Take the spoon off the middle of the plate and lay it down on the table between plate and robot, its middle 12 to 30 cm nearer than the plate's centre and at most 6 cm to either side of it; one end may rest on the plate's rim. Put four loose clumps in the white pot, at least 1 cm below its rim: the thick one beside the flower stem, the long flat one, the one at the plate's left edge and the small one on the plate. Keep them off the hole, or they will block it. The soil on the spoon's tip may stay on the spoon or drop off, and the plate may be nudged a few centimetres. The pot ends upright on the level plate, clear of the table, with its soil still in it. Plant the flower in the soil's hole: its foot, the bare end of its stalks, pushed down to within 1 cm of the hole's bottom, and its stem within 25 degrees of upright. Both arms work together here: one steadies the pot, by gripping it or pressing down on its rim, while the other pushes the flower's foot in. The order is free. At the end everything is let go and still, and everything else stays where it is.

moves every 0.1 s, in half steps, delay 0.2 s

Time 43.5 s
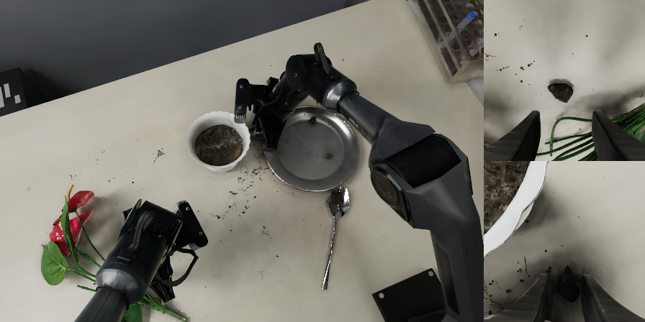C567 R507687346466594501506501600021 L456676272473596491548506412041

R504508498497502499486
R504506498497502499486
R502506499
R502506499
R503506501
R502506499
R502504499
R502506499
R502506499
R502504499
R502504499
R502506499
R502490499501500502490
R502476499
R505440496502510499490
R508402494504518498490
R505366487507530497490
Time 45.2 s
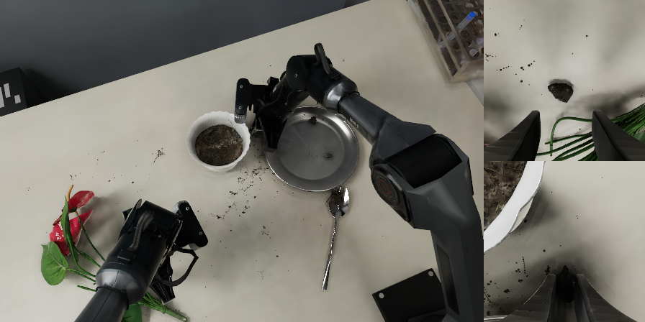C567 R508687346466594501507501600015 L456676272473596491548506412041

R494338483516538497490
R470344463516542497490
R450358444514540498490
R443406443510534498490
R448442454505526497490
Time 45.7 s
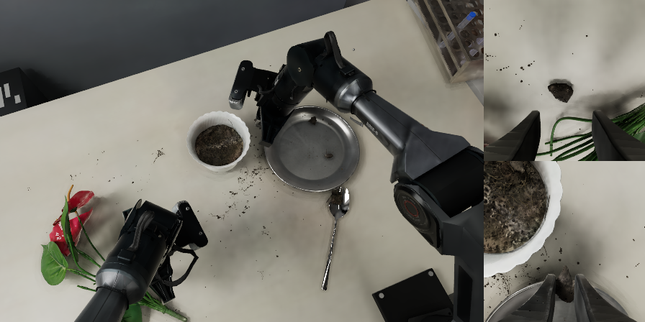C567 R508666341474596511529497596015 L456676272473596491548506412041

R458466466504520498490
R468470479504516500490
R471468489505512502490
R472468493505510502490
R478464499506506504490
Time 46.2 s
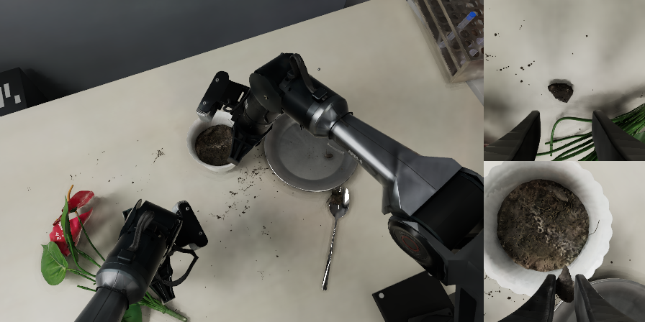C567 R500662330482597513543496590015 L456676272473596491548506412041

R479466503507504506490
R480470505508502507490
R478474506508502507490
R476476505507502506490
R477476506507502506490
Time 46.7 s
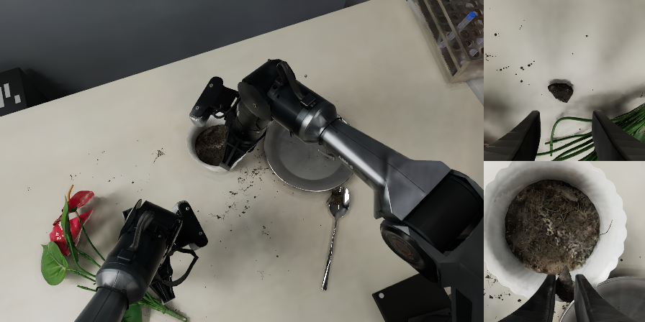C567 R498663328485598513547496588015 L456676272473596491548506412041

R480472509508502507490
R483464510510500508490
R484460512510500508490
R484460512510500508490
R483460510509500509490
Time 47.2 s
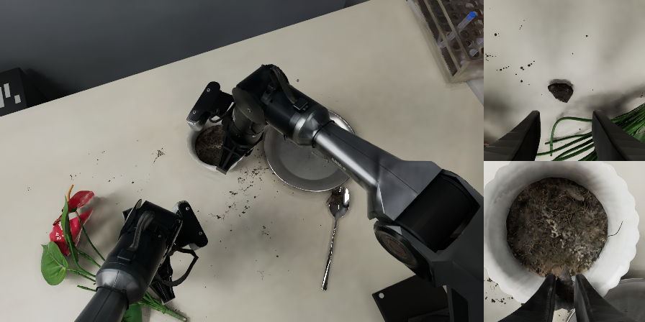C567 R498666327487598512548496588015 L456676272473596491548506412041

R483460510509500509490
R484464509509500509490
R488472508508500507490
R492482506504500505490
R495490504
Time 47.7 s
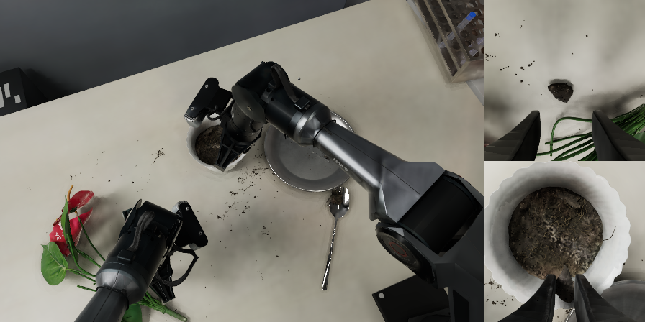C567 R496663328484598514548495588015 L456676272473596491548506412041

hold
hold
hold
R502516499 L500512500
R501532497 L501524502500502500500
R503546497 L499542503500504500500
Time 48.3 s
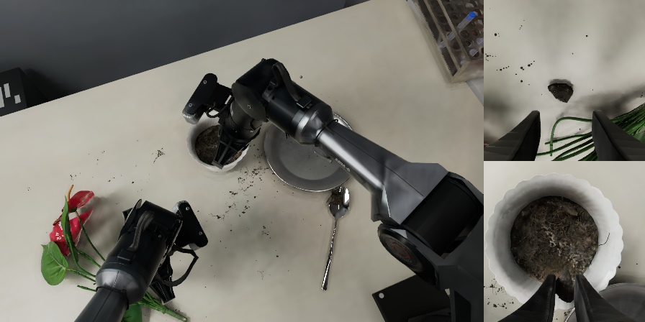C567 R495661329483597516548494587015 L456676272473596491548506412041

R504554494 L498556501
R504546494 L496556500
R502540495 L495552498
R502532495497498497514 L495538498
R504526494497498497510 L495528498
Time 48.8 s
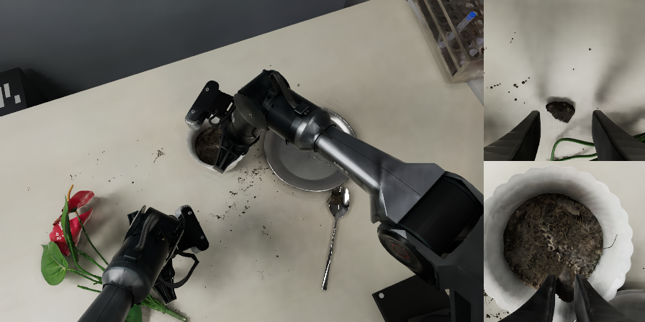C567 R495666329482597517549494587015 L456683273473596493546506411041

R504522494497498497506 L497518497
R504520494 L497514497
R504506494 L497516497496500502460
R506494493 L497516497496500502460
R521468497497494495500 L497516497496500502474
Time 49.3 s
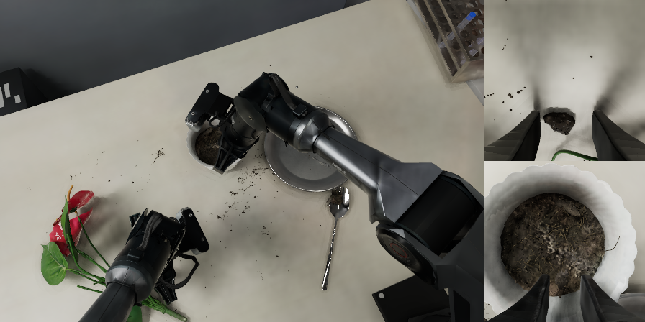C567 R495668329481597518549494587024 L456686273473596493545506411033

R534444502499490494500 L497514497498500501479
R533448505499492494500 L497514497498500501479
R554458512501488493500 L499504498498500501479
R573476515500484491500 L501494497
R584484514499480489500 L502486499
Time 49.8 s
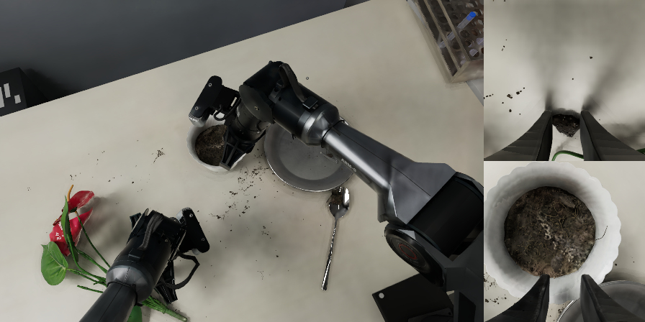C567 R498661330483597517545493589024 L456686273473596493545506411022

R593496510498478486500 L512468516503498497490
R597504506496476486500 L526450537512496492490
R593508501496474486500 L532440545515494489490
R591514498494474487500 L538436549517494485490
R586518496492476488500 L544434552519492485490
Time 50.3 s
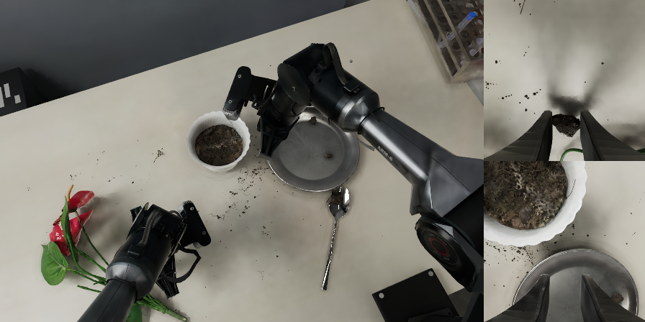C567 R514658333486598516531489594024 L458683277474597497546509412022

R584520492493476490500 L547434555520492482490
R560516492495482494500 L537450538516494486490
R558522491493482494505 L537450538515494484490
R560528492493480494505 L541444545517494484490
R570536490493476494500 L547436555520494482490
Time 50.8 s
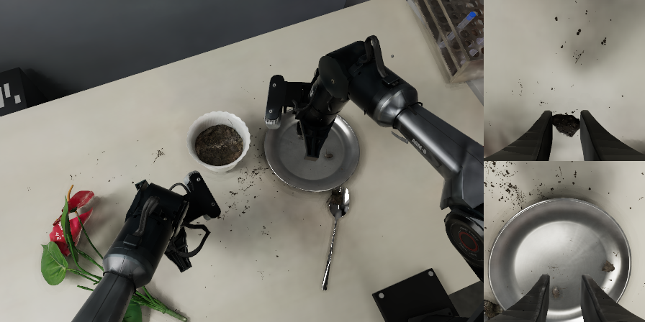C567 R530661333491599511515490598025 L464674288483598509550517415022

R553528491494482496500 L537452538513494485490
R544534491492484497500 L537458538513494485490
R540540491490484498500 L542458543512494483490
R545552488490480498500 L547452553516494482490
R537544490490486498500 L537460538513496485490
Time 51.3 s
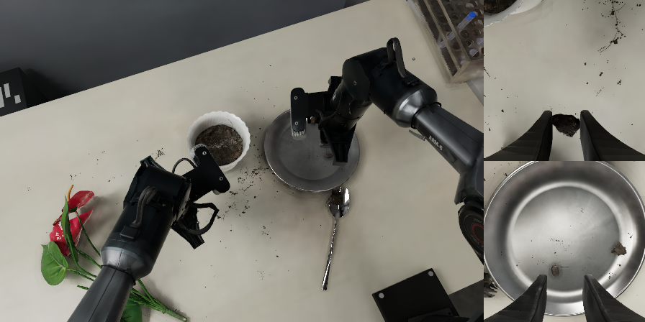C567 R540667332493600507501493600029 L471664298491597521554523419022

R524538491492490497500 L539464542513496485490
R512532492493494499500 L544466552514494483490
R507530492493496499500 L552462566519494480490
R507526492495498498500 L541470547515496484490
R507520492 L543478551516496482490
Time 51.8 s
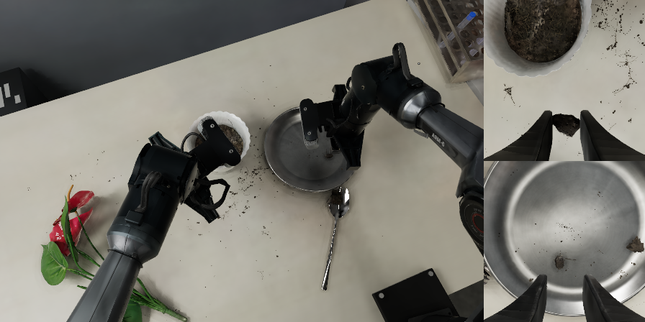C567 R545673331494600503492496600029 L478658309499595531559526424022

R507514492 L546484562518496481490
R507512492 L552484575521494479490
R507512492 L541486556517496484490
R506512493 L537492547515496484490
R506510495 L535498543513496485490
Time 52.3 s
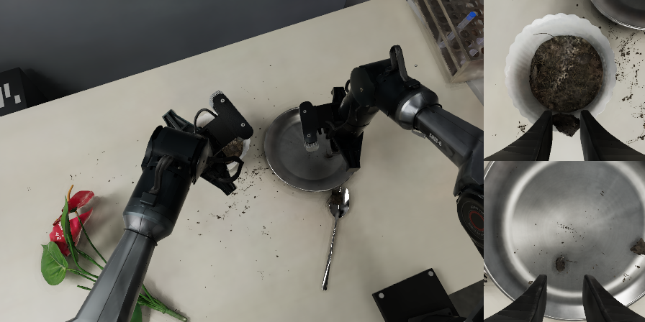C567 R545674331494600503492497600029 L485657321506591542564529429022

R505506496 L535498543513496485490
R504502498 L531498539513496485490
L528494533511496486490
L524490529510498489490
L520486519507498490490
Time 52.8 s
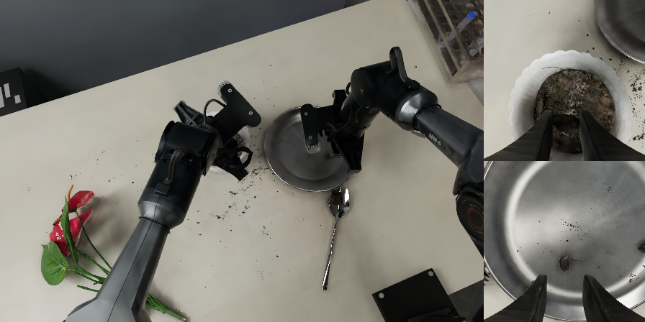C567 R546675330495600501492498600029 L490660329510587548567529432022

L517488514507500492490
L517492512506500493490
L517496514506500493490
L517500514505498491490
L517496512505498491490
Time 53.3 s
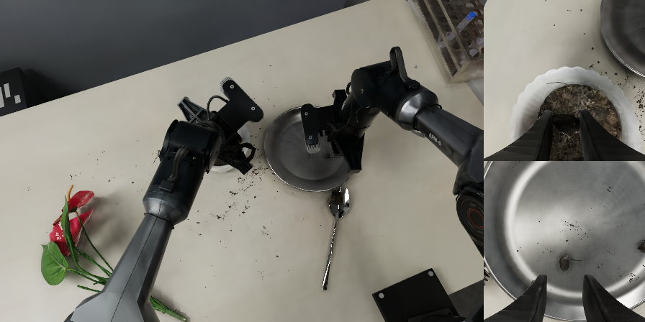C567 R546675330495600501492499600029 L492661332512585551569530434022

L515490509505498491490
L512484508506500493490
L511484506504500494490
L511484504
L510484502
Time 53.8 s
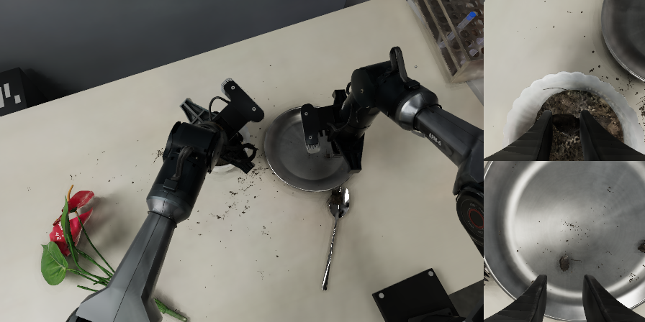C567 R546675330495600501492499600029 L492664334513584552570530435022

L510484502
L507486501
L505490502
L504492500
L502494499
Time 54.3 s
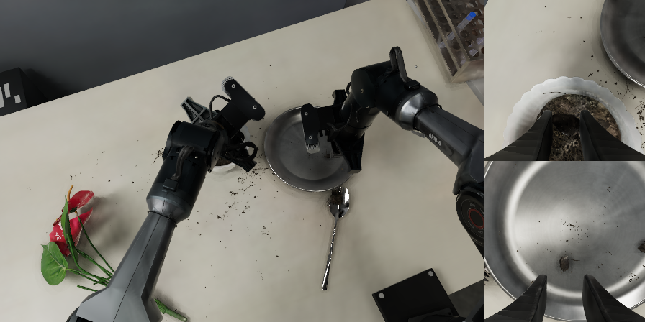C567 R546675330495600501492499600029 L493663334515584553570529435022

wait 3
L501510497
L505520497
L508536498
L510544502
R500514500498498501500 L506546504
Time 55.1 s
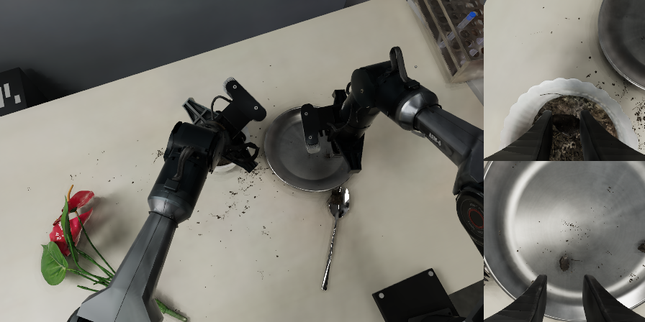C567 R546675330495600501492499600029 L494664334515584552570528435022

R500526500498494501500 L503546505
R502544499497492499500 L500540504
R502556499497492499500 L498530505
R501554497 L499522503501500502514
R501548497 L499518503501500502510
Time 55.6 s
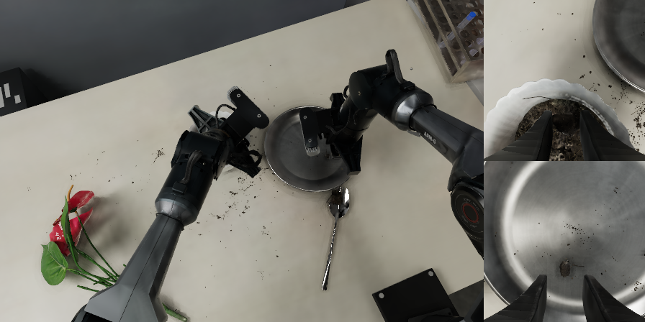C567 R546680331495600499489500599029 L496669334516583553570528435022

R499532498 L498516501501500502507
R499522498 L498514501
R499514498 L497500499
R499514498 L497484497
R501514497500500500471 L488460484496492500500
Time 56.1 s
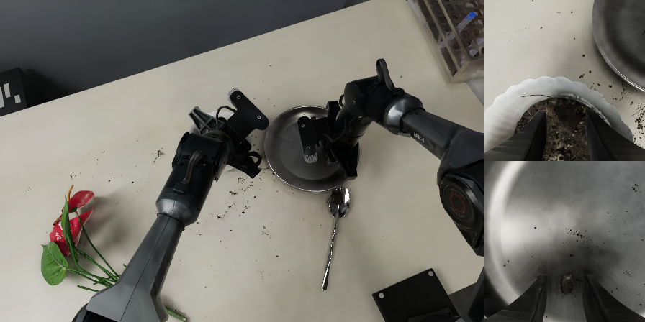C567 R546686330495600499487501599029 L496671334516583553570528435031

R500514496500500500471 L480436472491486495500
R501514493499500498486 L481438473494486496500
R502514490497500499493 L471446465490478493500
R502514490497500499493 L459458455484468490500
R503500492497500499493 L448468440479460488500
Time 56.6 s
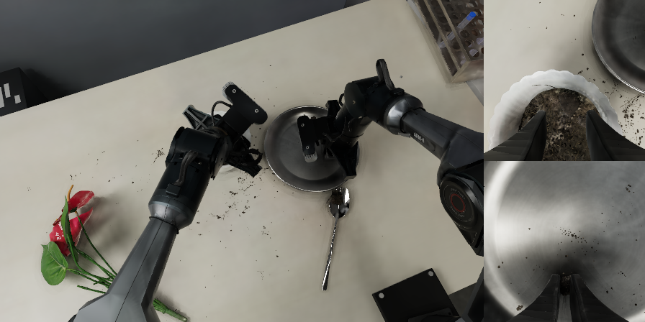C567 R546686331494600500487499599008 L495662330515585551575524438031

R503486492 L441470435479456488500
R482466490501502502493 L442476436480458489500
R462446493505502502493 L443480438481460491500
R456442496506502504493 L453486451484468494500
R439436497508504507493 L456490452487470495505
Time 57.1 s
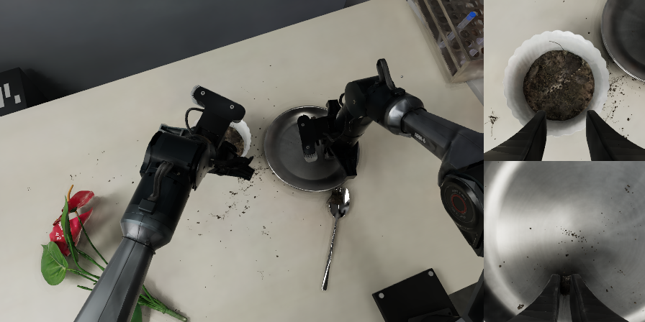C567 R546685331494600501488499599008 L488653319511589544590509458031

R431434499510504508493 L455492450487470495505
R427434499510504508493 L455494450485470496500
R423434496511504510493 L454494448486468498500
R420434493511506510493 L453496445486468498500
R422436492511506510493 L455498446486468498500
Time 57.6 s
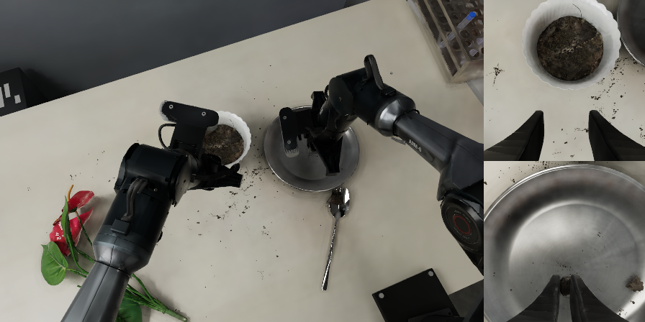C567 R534675331490599506489493599008 L481650309508592538597501478035

R421434490510506513493 L454500444486468498500
R420434488510506513493 L454502444485468496500
R422436488510506513493 L454502444486468498500
R420438488512506512493 L456506443486468498506
R417440487512506512493 L458508442486468498506
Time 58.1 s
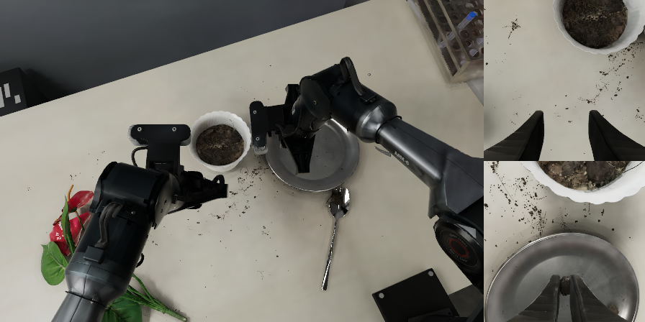C567 R519666329484598513493486599008 L475648298505595531600496499035

R420442488512504512493 L459510444486468498500
R418452494511504510493 L458512442486468498500
R415462497510504508493 L458516442485468496500
R417472501510506507493 L461516443486468498500
R419492500507504506493 L462520442483466497505
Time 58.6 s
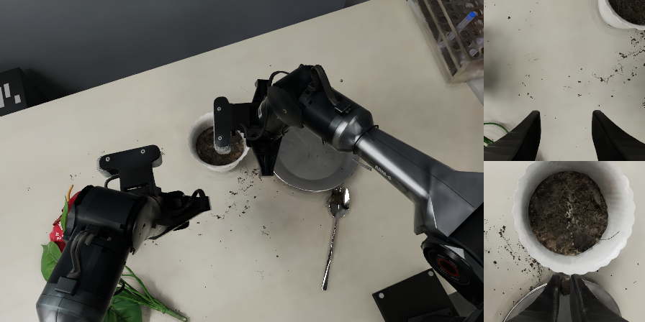C567 R502658327476595519497479598008 L469648287502597524598493521041

R419506500506504504493 L466524441482464495505
R431510499 L469524448483470497500
R452512500 L470528445482466495500
R467512500 L470534439480462494500
R481502502 L471540436476456491505
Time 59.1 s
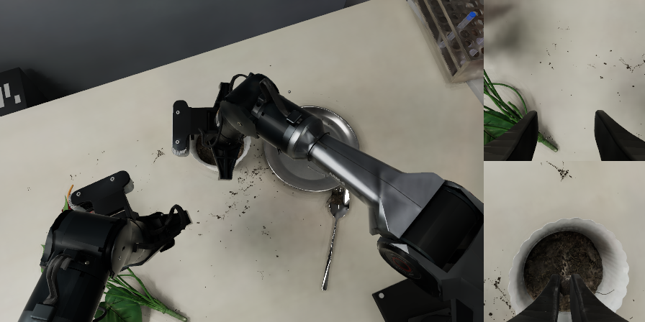C567 R486660327475594523500477597008 L463651277500599516590493542045

R486494504 L472542438476454491505
R488484503 L476544443475454489500
R488480503506500504493 L479544446475456489500
R489480505506500504493 L484546450475456489500
R489480505506500504493 L486544456476458491500
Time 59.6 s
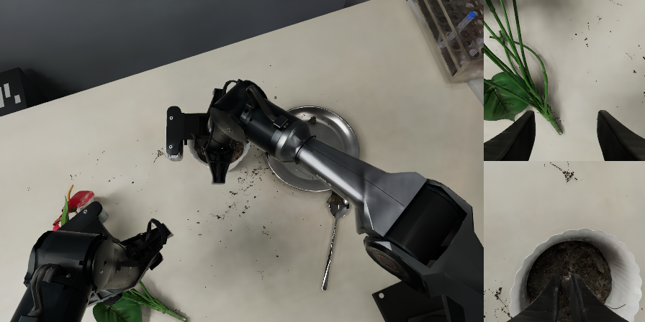C567 R484664326476595522500478597008 L458658267504600504573494568049

R491484504 L490534465481468493500
R493488503 L491532471482474495500
R496492502 L493534475483478497500
R498494501 L494534477483480497500
R500496500 L494532478486482498500
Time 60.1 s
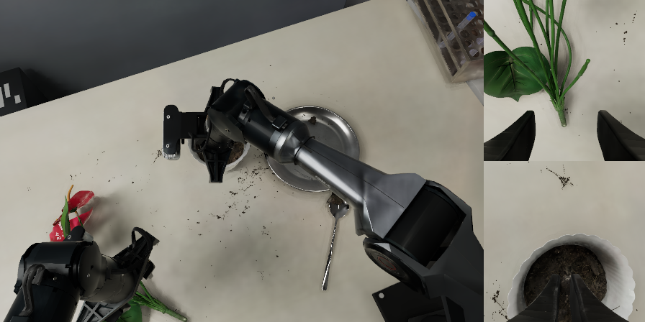C567 R483662327475594524500476597008 L457663261510599495555498583049

L494526483488486499500
L495526485490488498500
L495526485490490498500
L495530485491490500500
L495526489493492499500
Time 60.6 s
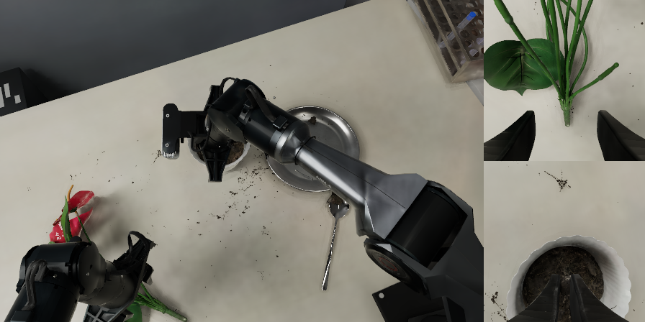C567 R483661327474594524501475597008 L457666258513599490547503588049

L496522491494494501500
L495516494496496500500
L495514494
L494514492
L494514492
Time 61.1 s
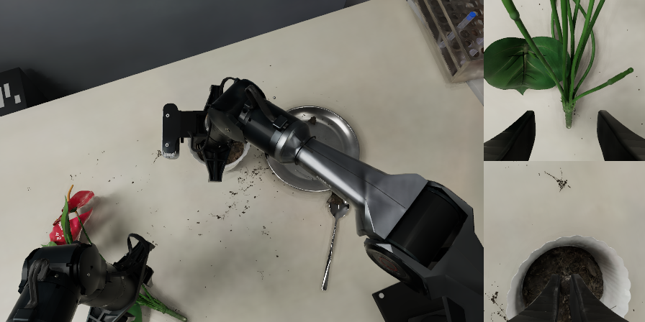C567 R483661327474594524501475597008 L457668257514598489544504590049

L495512494
L498506496
hold
hold
hold
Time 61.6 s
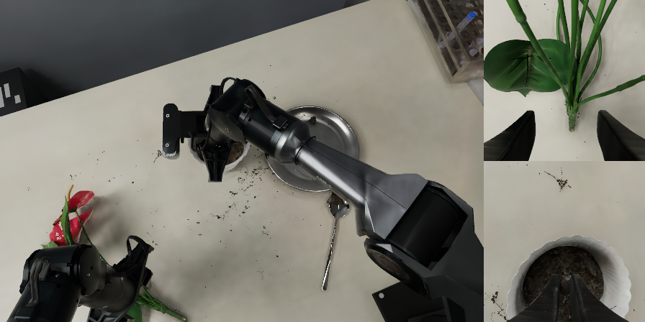C567 R483661327474594524501475597008 L456670256514598488543505590049

R500510500 L504514500
R498520501 L509526500
R497534503 L515542500
R497546503 L519552498
R497550503 L519550498
R499550503 L514544498
R498538501 L511530499
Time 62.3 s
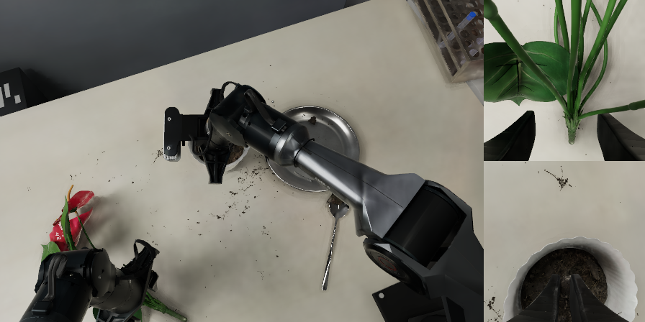C567 R483665327474593525501474597008 L458677256513598487543506590049

R498528501 L509520500
R498520501497498499514 L506510499
R500516500497500499510 L504506500
R500514500497500499506 L503506501500500500460
R500512500 L503506501500500500460
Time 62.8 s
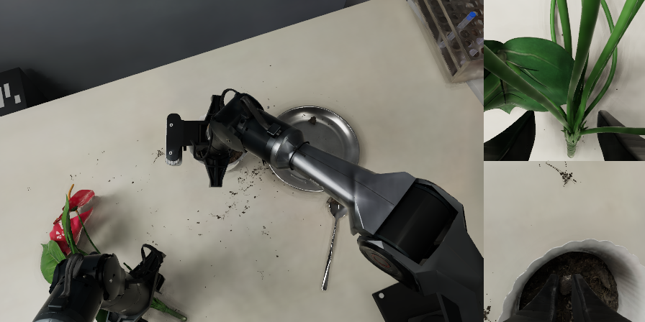C567 R483670328474593525501474597014 L459682255514598487542506590049

R502498499 L503504501500502500465
R504484498 L502502499500502500482
R507454497495504503500 L502502499500502500486
R510426498489508509500 L502502499500502500486
R509432500491508509500 L502502499500500500486
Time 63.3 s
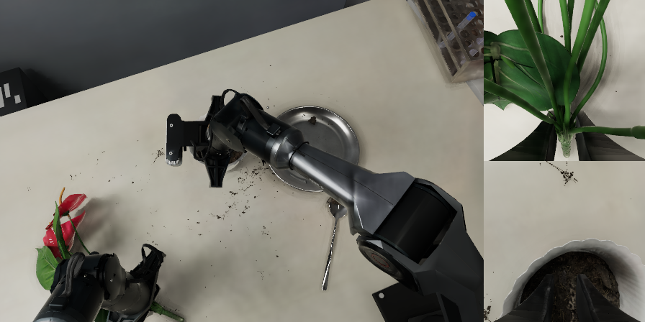C567 R483670327474594524501475597018 L459682255514598488542505591015

R510438508486514517500 L501490506503504501490
R514446511480518523500 L500478513505506502490
R518448520474522530500 L502458532514516507490
R519446527471522533500 L502438552523524511490
R514458520480514524500 L500442542520520511490
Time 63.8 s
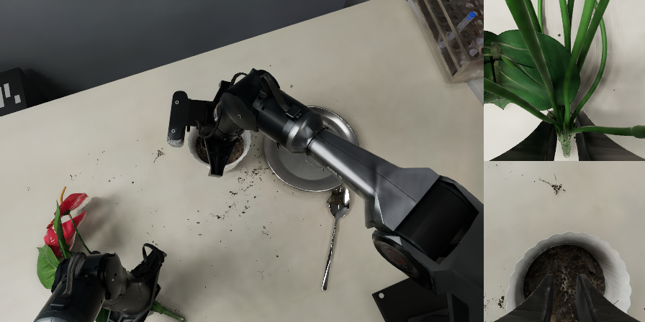C567 R484659329467592519512484598018 L460682256514598488543505590015

R513464523482512524505 L500436544521522512490
R514466526481512526505 L503432549524524513490
R514468525484510523500 L502438543521520512490
R520478533482512524500 L505432548524522513490
R522488538481514526500 L506426552526524514490
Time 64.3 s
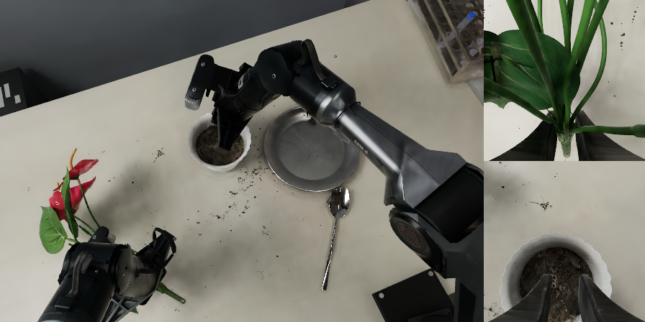C567 R487652334452587511526502596022 L462673265507600501556496583015

R519494531481510522500 L505434544524522513490
R520508533480510523505 L507430548526522514490
R519520536476512524505 L510426555529524515490
R515518528481510522500 L509434549526520512490
R511526524480510523500 L511430552526522514490
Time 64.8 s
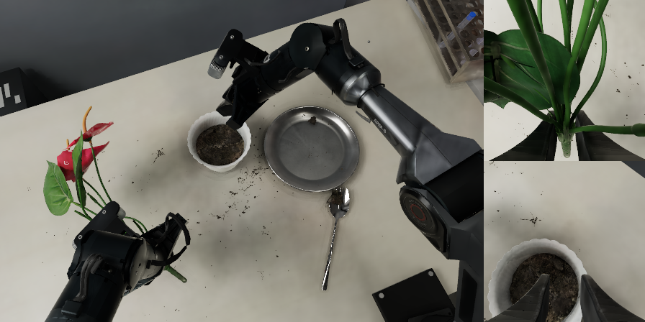C567 R491651342440580508535517592025 L464664274500599514568489573015

R507536519476510524500 L513426558529522515490
R505536515479510521500 L511434552526520514490
R501548506482510517500 L512436560528520513490
R497556497484508514500 L517438569531522514490
R493548494490506511500 L516444563528520513490
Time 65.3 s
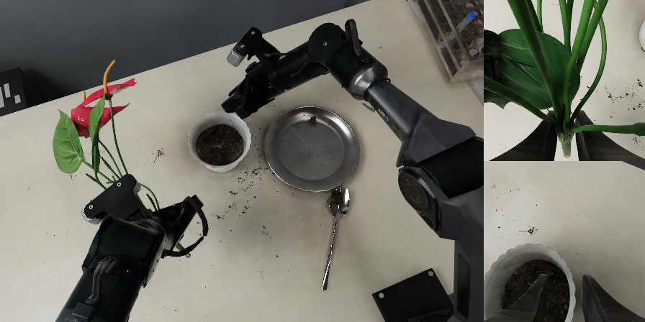C567 R493658346430571502539536585027 L468654284496596529578485560015

R494544492494504507500 L518446569530522513490
R492542488 L520448577531524514490
R491534489 L517452569528520513490
R491526489 L519454575530522513490
R491520489 L522454582533524514490
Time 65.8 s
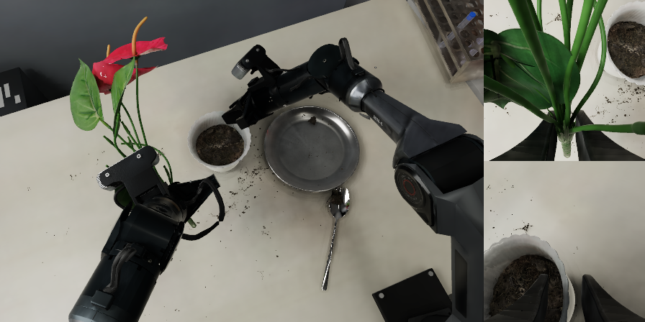C567 R493667345427568502541542581027 L473648296494589544587483546014

R491514491 L518458573530522513490
R494510492 L520460577530524513490
R496508495 L522462582531524514490
R496506495 L518464573528522513490
R496504495 L520468577531522514490
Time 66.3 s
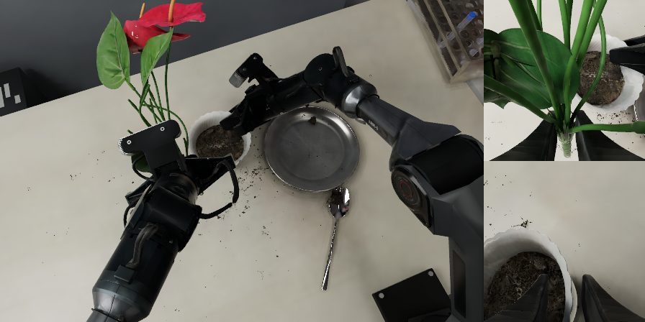C567 R492670343427568502541541581027 L478646310496581558594484530014

R496504495 L522468580533524514490
R496504495 L519468570529522511490
R497504497498498501473 L517470565527520512490
R498504496498498501473 L512470559525518511490
R499502498498498501488 L508472556524516509490
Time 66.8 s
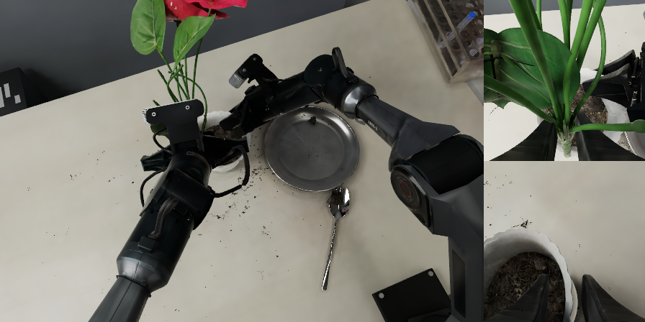C567 R491670343426568502541542581020 L483647323500572569599488513014

R499500498498498501493 L504470542519512507490
R499500498498498501493 L499472536516508506490
R499500498500498500493 L497472532516506506490
L496472530515504504490
L494474529514504502490
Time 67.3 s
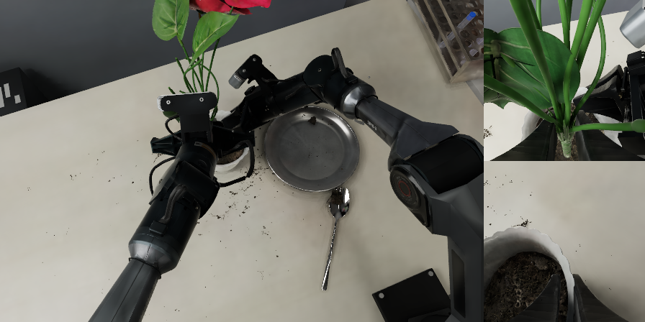C567 R491671343426567502541542581008 L486649330503567574600492502014

L495472527514504502490
L494472520513502500490
L494476516512502501490
L494474511511500499490
L493476510509500500490
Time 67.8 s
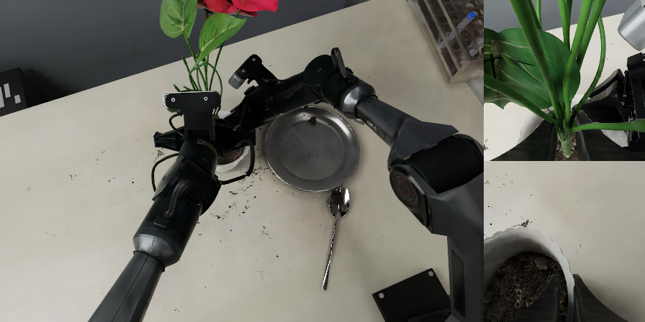C567 R491671343426567502540542582008 L486651333504565576600495499014

L493476508506498499490
L493476508506500499490
L493474508506500499490
L493474508506500499490
L494476507506500499490
L496476506
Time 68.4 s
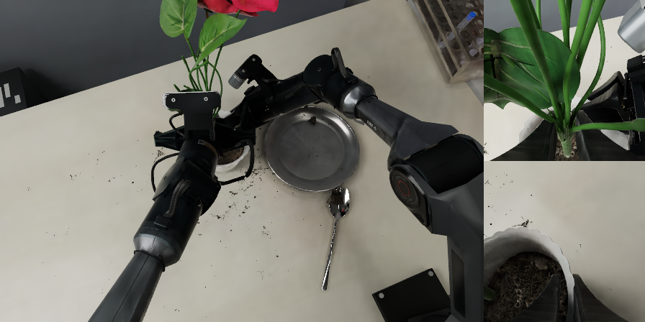C567 R491671343426567502540542582008 L486651334504564577600495499014

L498478505
L499482503
L501486502
L500492500
hold
